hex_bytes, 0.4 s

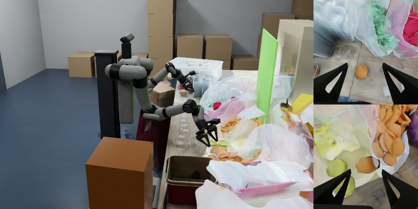R 305 770 1506, 50 76 -41, -63 -1 -78, 82. L 268 693 2241, 70 71 5, 7 0 -100, 89. Base. Camera 833, 0 34 94, 100 0 0

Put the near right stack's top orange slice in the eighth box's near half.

8038788887877F9829257800800800800800800027800800800
